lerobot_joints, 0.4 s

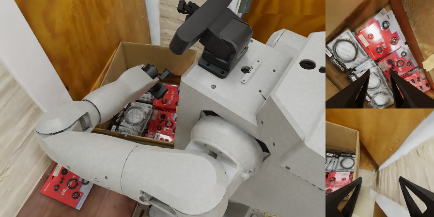R joints 2 -5 -33 130 55 -38 83, 469 -430 212, 78 3 -63, 33 -87 37, 89. L joints 74 15 -110 -97 53 53 15, 405 -170 -13, -2 -25 -97, -99 14 -1, 47. Camera -14 342 979, 31 -40 -86, -79 -61 0
{"right_j1.pos": 2.4, "right_j2.pos": -4.6, "right_j3.pos": -33.4, "right_j4.pos": 130.4, "right_j5.pos": 55.3, "right_j6.pos": -38.3, "right_j7.pos": 82.9, "right_grip.pos": 99, "left_j1.pos": 73.6, "left_j2.pos": 15.2, "left_j3.pos": -109.9, "left_j4.pos": -96.7, "left_j5.pos": 53.3, "left_j6.pos": 53.2, "left_j7.pos": 14.9, "left_grip.pos": 52}

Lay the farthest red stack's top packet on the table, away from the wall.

{"right_j1.pos": 2.4, "right_j2.pos": -4.6, "right_j3.pos": -33.4, "right_j4.pos": 130.4, "right_j5.pos": 55.3, "right_j6.pos": -38.3, "right_j7.pos": 82.9, "right_grip.pos": 99, "left_j1.pos": 70.4, "left_j2.pos": 10.9, "left_j3.pos": -110.8, "left_j4.pos": -90.5, "left_j5.pos": 49.7, "left_j6.pos": 52.9, "left_j7.pos": 16.7, "left_grip.pos": 52}
